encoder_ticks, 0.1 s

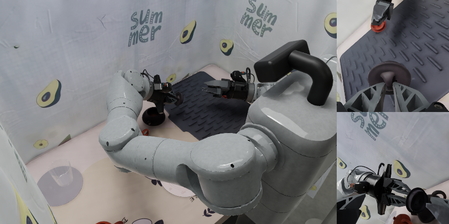R joints -97 -83 117 -90 39 45 64, 426 -203 150, 68 72 14, 49 -30 -82, 79. L joints 21 -73 -8 -54 -17 -23 -57, 496 -99 108, -9 -76 -64, -74 48 -47, 8. Camera -182 495 928, 55 -45 -70, -65 -76 -1
942,1108,3378,1022,2495,2558,2780,79,2288,1215,1955,1437,1855,1790,1400,8

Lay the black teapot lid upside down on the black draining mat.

942,1108,3378,1022,2495,2558,2780,79,2334,1217,1916,1458,1800,1743,1418,1
